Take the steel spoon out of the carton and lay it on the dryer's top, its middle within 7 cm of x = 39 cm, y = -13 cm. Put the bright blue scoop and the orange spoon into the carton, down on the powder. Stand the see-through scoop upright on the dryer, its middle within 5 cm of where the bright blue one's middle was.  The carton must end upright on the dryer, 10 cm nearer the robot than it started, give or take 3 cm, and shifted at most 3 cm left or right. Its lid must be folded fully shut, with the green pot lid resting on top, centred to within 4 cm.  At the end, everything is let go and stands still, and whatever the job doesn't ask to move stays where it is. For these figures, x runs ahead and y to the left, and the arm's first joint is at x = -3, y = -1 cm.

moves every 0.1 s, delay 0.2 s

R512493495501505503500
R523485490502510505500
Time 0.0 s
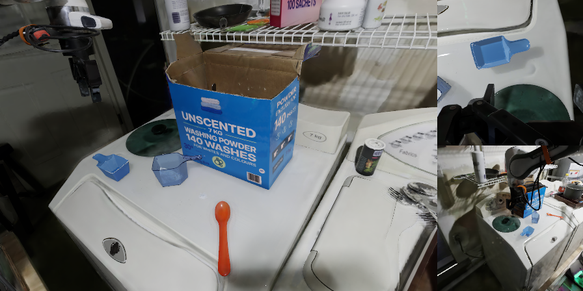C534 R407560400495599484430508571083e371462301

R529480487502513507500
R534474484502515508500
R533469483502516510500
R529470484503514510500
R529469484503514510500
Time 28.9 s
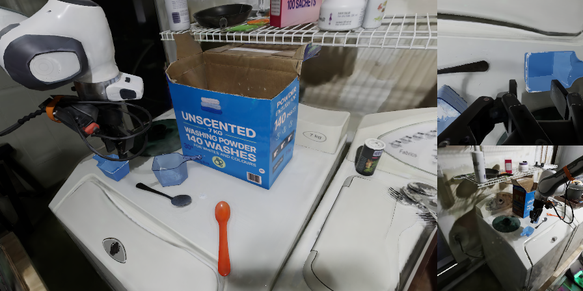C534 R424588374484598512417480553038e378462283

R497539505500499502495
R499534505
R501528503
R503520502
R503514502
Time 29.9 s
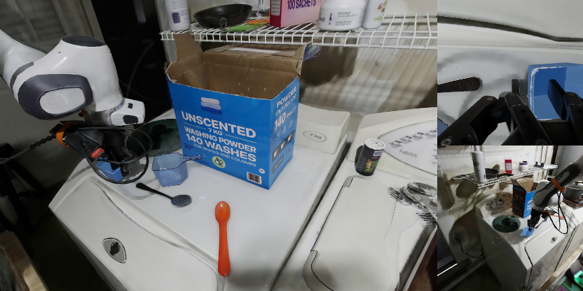C534 R421602376484598510418481553030e381462295

R504504501501498501480
R504503502500498501490
R503503502
R503503501
R501503500
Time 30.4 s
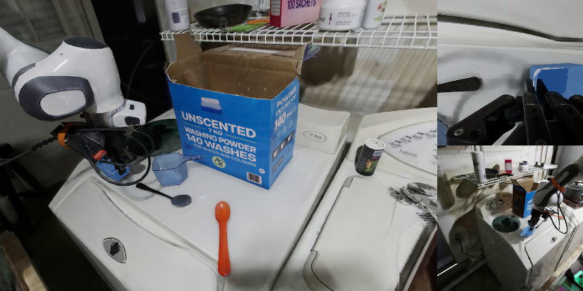C534 R422602376483598512417479552003e381462296

R500503499
R499503498
R499503498
R499503498
R499491498
R499480498
R499469497
R499459497
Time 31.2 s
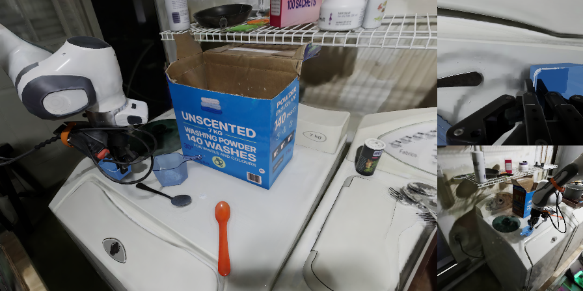C534 R422602377483598511417480551003e381462295

R498463496
R498471494
R497480493
R497487492
R497490492498502499498
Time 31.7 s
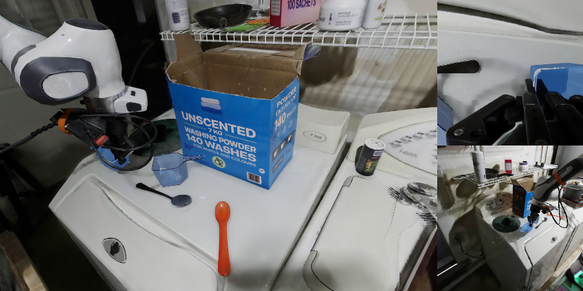C534 R423594378482598512416478550003e380462291

R497490493498502499498
R497491494
R497493496
R497496496
R498499497
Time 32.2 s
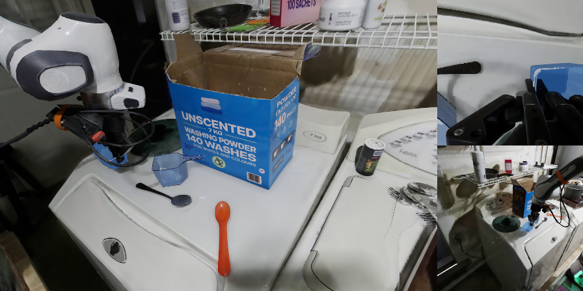C534 R423592376483598510416480551003e379462288

R498501498
R499502500
R500502501
R501502502
R501501502
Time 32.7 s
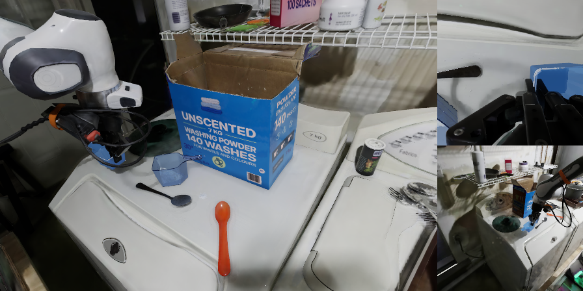C534 R422591375483598510417480552003e378462286

R501501502
R501501502
R501501502
R502501502
R502501502
R502501502
R502501502
R502501502
R502501502
R502501502
R501500502
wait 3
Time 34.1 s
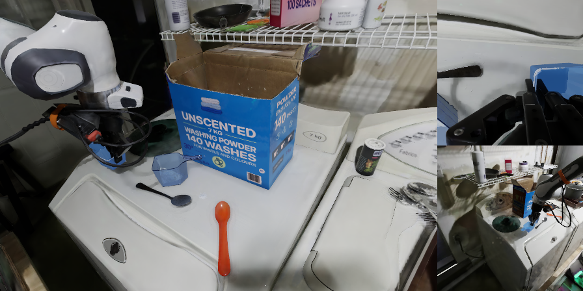C534 R422592376483598510417480552003e378462286

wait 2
R501477499501501500498
R503454498
R515437491501504500498
R526427482501507500498
R537427473501510499498
R543431468500512499498
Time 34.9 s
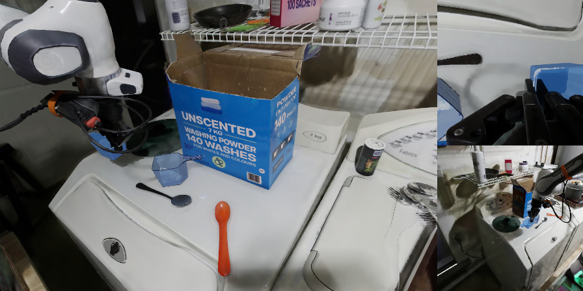C534 R426580377484598512418480553003e376462282

R544436466499512499498
R545439467499513499498
R546441467499513499498
R547441468499513499498
R548442469498512499498
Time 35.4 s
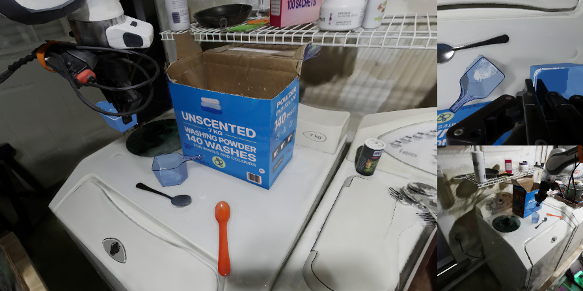C534 R444556369489598517426480564003e372463272

R548442471498512499498
R552445478498513499498
R556448486498513499498
R554460498497511500498
R551470507496509501498
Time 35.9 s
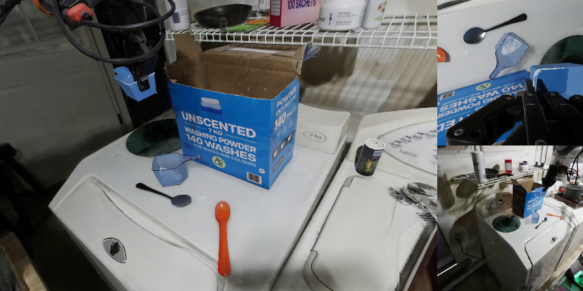C534 R462535362495597522435480574003e372463273

R547478515496508502498
R533487514497506503498
R531491519497505503498
R530492523498505503498
R533491527498505503498
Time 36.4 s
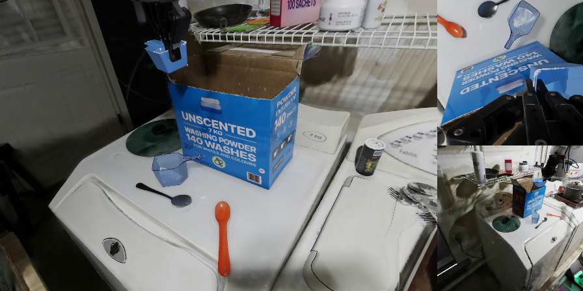C534 R477526366499598521441483579003e379462284

R526493520498504503498
R528495523498504502498
R529495526499504502498
R532495530499504502498
R525496522499503503498
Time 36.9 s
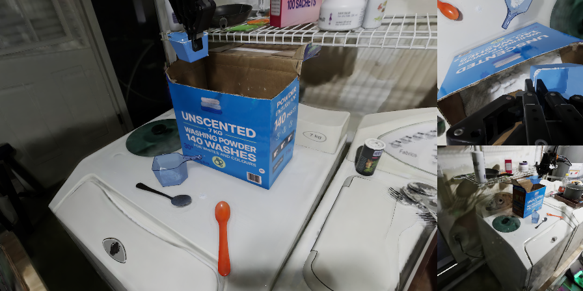C534 R487525376500598521445483581003e386463297

R526505522497503503498
R527513522497503503498
R527515520497503503498
R522527512496503504498
R516536505495502505498
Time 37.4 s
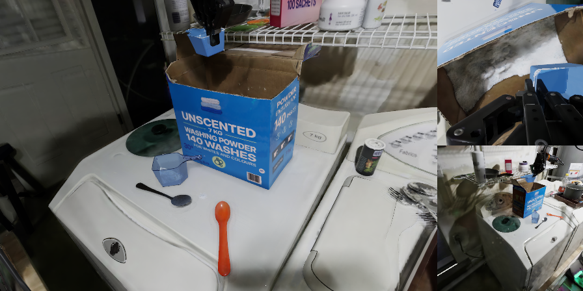C534 R496527387500598521447483583003e393467310

R510532499495501505498
R507535496496501505498
R505537495496501505498
R505530494498501504498
R504536494498500503498
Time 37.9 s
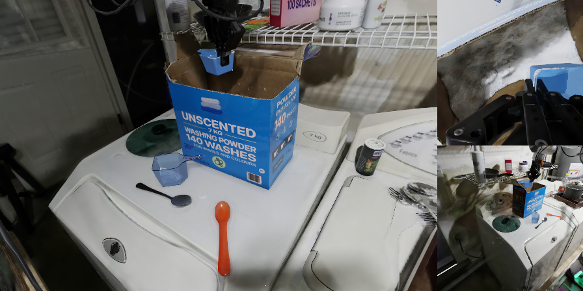C534 R499541390497599514449486585003e398471318

R503540494
R502540494500500502498
R501544494
R500546493
R500546493
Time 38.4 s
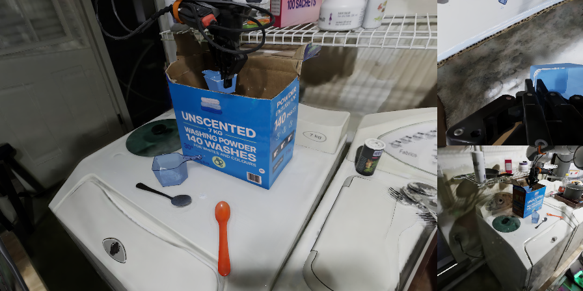C534 R499555390495599510450489586003e400473322

R499537493502499502498
R499532493502499502498
R500527493503499501498
R500523494503499501498
R500521493
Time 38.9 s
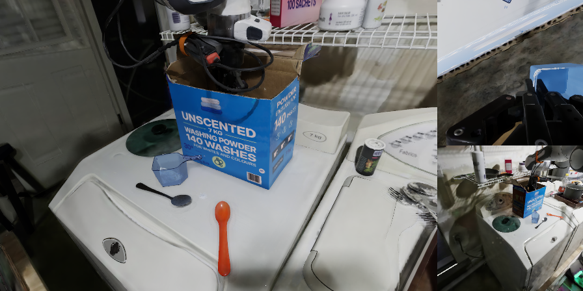C534 R499569390494599510450489586003e402475325

R500518494
R500515494
R500513494
R500511494
R500511494
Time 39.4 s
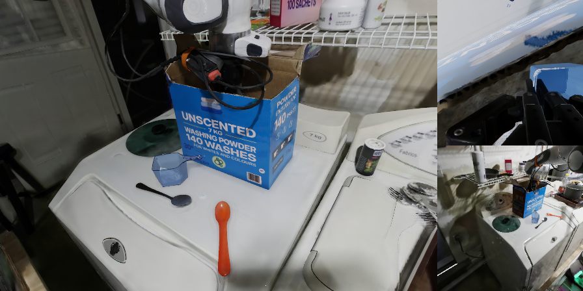C534 R499575389494599510450488586003e402476326

R500511494
R501509495
R501506495
R501503495
R501502495
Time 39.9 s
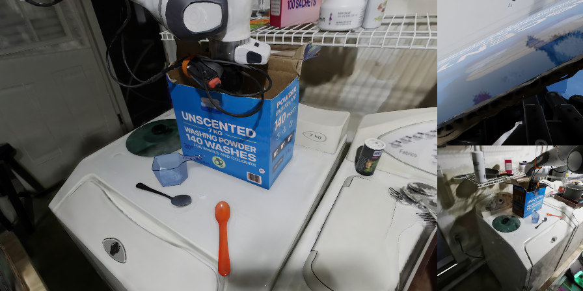C534 R499578389494599510450488586003e403477326

R501501495
R500501494
R499500496
R498499498
R497498500
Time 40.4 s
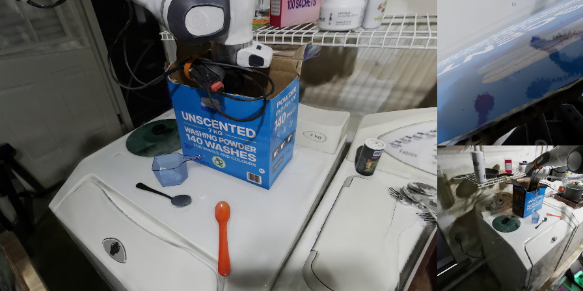C534 R500579388493599511450487586003e404477326

R497497501
R497497500
R498498499
R499499499
hold
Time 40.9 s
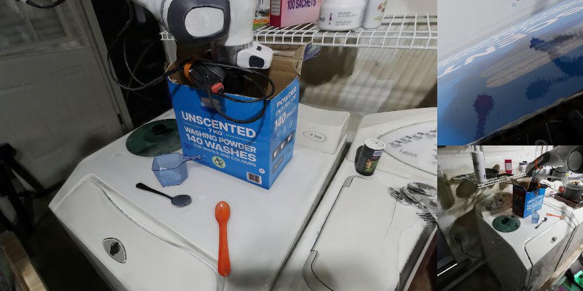C534 R499579388493599512450486585003e404477325

hold
hold
hold
R501500500499500500523
R501500500499500500523
R501500500499500500520
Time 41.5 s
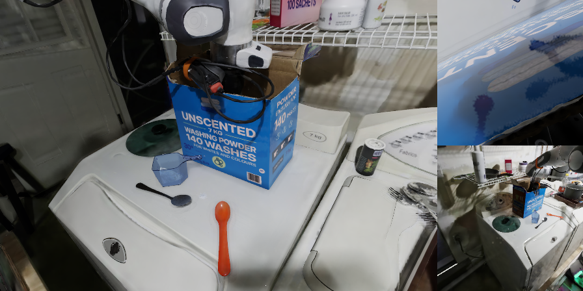C534 R499579388493599512450486585005e403476325

R501500500499500500511
hold
hold
hold
hold
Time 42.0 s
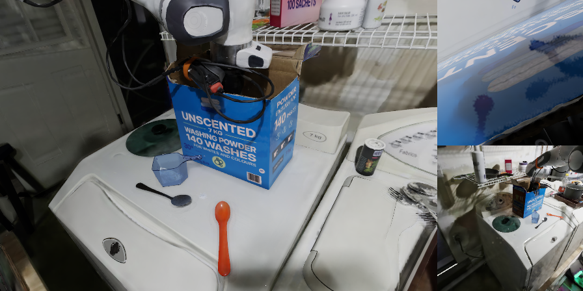C534 R499579388493599512450486585026e403476324

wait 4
R501476499
R500453499
R500431499
R498418498
R496413496503502499500
R495415494505502497500
R484425487505496495500
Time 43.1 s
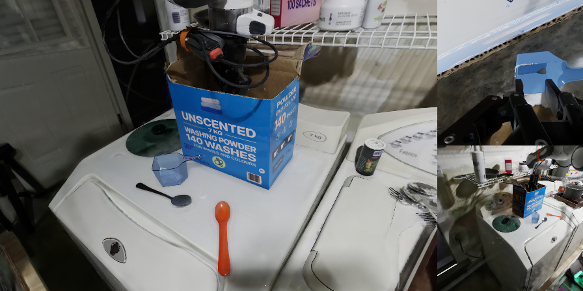C534 R500557389494599512448487585026e401473321

R472434480504491494500
R459458476501486494500
R449479474499481495500
R449497476498481497500
R447506476497480497500
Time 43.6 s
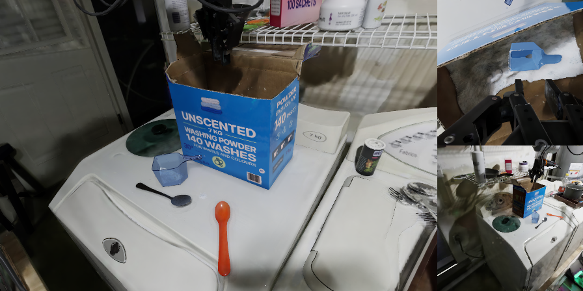C534 R495533384502599514440490579026e393467309

R448509476497479496500
R453509479498480496500
R452508479499479495500
R451508478498478495500
R455508480499480495500
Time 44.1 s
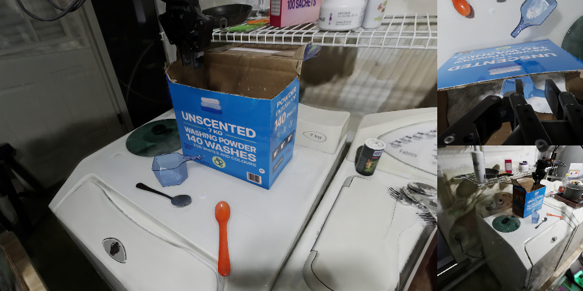C534 R479535376502600507424497565026e383463297

R454511481499479495500
R453515481499478494500
R459515484499480495500
R460522487499479494500
R461528489499478494500
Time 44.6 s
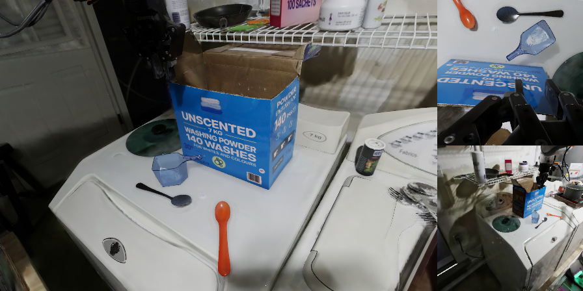C534 R465538369506600501411505546026e376462285

R466528491500480494500
R468535495500480495507
R472539497500480495507
R473545499500480495505
R479534500501485496500
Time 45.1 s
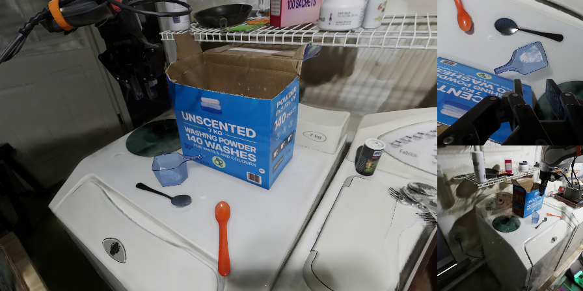C534 R455548366512599499404512526033e371462277

R482535503501485496505
R484537505501485496505
R485541506501484496500
R486537506501487497500
R487535506501488498500
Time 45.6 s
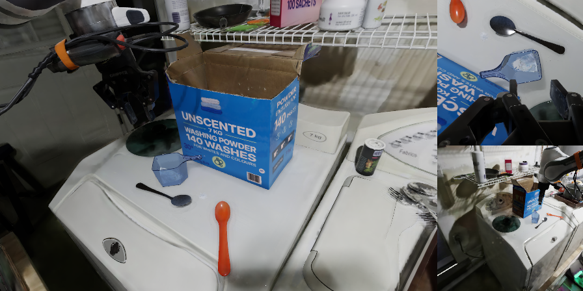C534 R451562366517599499402517510038e370462276

R490530506501489498500
R491527506501490498500
R492524506501491498500
R492521505501492498500
R493517505501493499500
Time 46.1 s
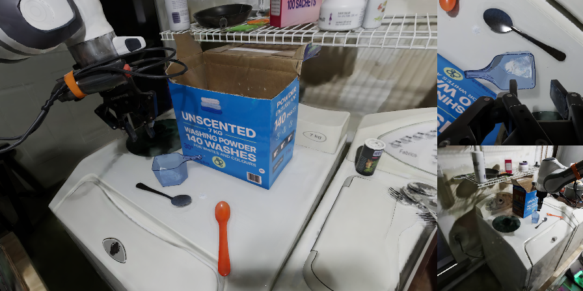C534 R448572367519598500402519500038e372462278

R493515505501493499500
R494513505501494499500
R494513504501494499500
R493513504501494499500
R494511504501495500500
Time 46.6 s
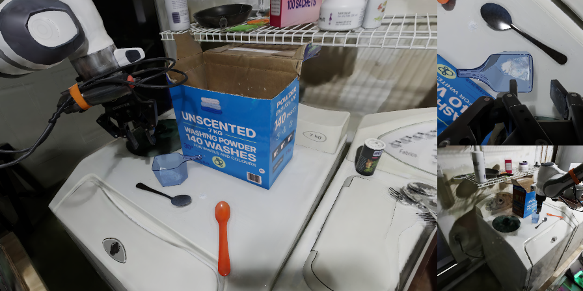C534 R447577368521598500402521495038e373462280

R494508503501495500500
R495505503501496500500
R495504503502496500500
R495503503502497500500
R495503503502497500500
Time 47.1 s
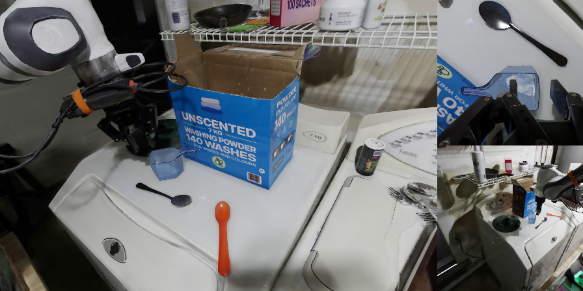C534 R447579368521598500402521493038e373462282

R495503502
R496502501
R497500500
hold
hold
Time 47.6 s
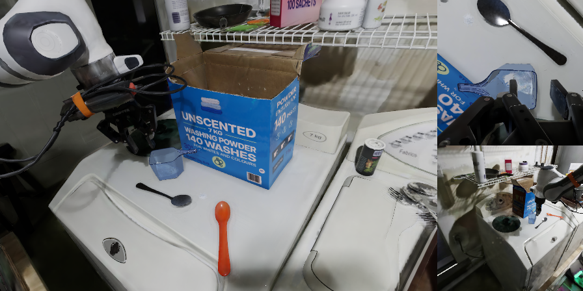C534 R446580369521598502403521491038e373462281

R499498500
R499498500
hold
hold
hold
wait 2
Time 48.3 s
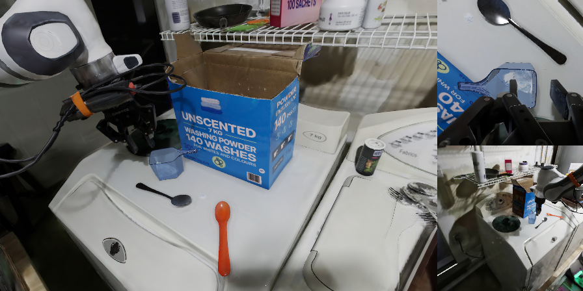C534 R446580369521598502403521491038e373462281

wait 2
R497508508499498500500
R494515516499495500500
R494526519500494500500
R497536521500495500500
R503541515499497500500
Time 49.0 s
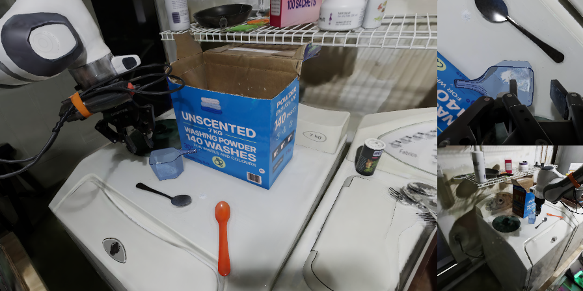C534 R444581371521598503403521488038e374462283

R508542511
R509535507
R510528505
R511519503
R512513503
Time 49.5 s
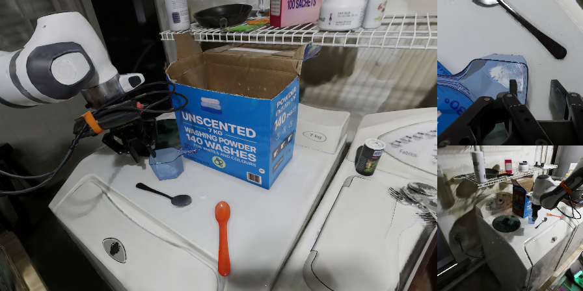C534 R442593375520598504403520484038e378461292

R511508502
R511506502
R511505502500501499463
R511505502500501499463
R510505502499501499466
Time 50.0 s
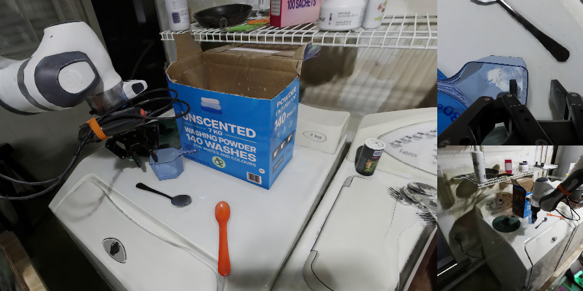C534 R443596375520598504403520484034e379462295

R510505502499501499476
R509504502499500499485
R507503502499500499495
R504503501
R502503500
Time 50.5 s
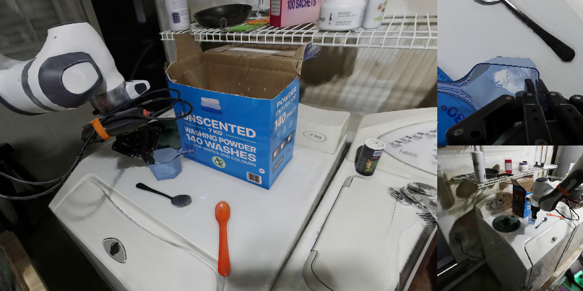C534 R445596376520598504403521485003e380462297

R500503499
R499503498
R499503498
R499503498
R499503498
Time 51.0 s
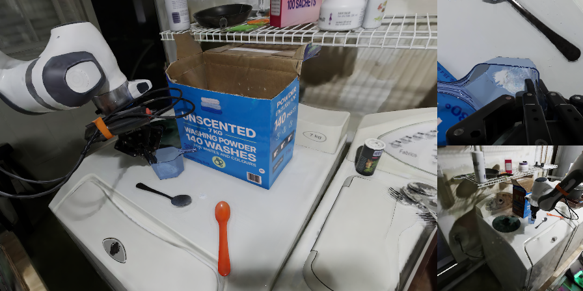C534 R446596376521598503404521484003e380462296

R493493496
R487483493
R481473491
R476463489
R476466490
R479472491
R482482491
R484488492
R486491493
